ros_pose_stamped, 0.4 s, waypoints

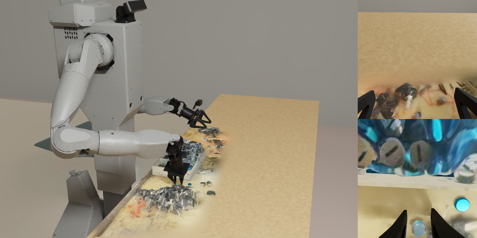R 440 -213 14, 0 24 -97, 100 6 1, 27. L 437 236 131, 92 -2 -38, -2 -100 2, 89. Camera 973 -1651 874, -33 88 -34, 94 35 0
right_pose: {position: {x: 0.4398, y: -0.2135, z: 0.0140}, orientation: {x: -0.680, y: -0.723, z: -0.088, w: 0.083}}
right_gripper: {position: 0.0273}
left_pose: {position: {x: 0.4369, y: 0.2362, z: 0.1313}, orientation: {x: 0.831, y: -0.002, z: 0.557, w: 0.011}}
left_gripper: {position: 0.0895}

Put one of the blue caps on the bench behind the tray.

right_pose: {position: {x: 0.4395, y: -0.2210, z: 0.0105}, orientation: {x: -0.686, y: -0.723, z: -0.059, w: 0.055}}
right_gripper: {position: 0.0281}
left_pose: {position: {x: 0.4367, y: 0.2362, z: 0.1312}, orientation: {x: 0.831, y: -0.002, z: 0.557, w: 0.011}}
left_gripper: {position: 0.0892}
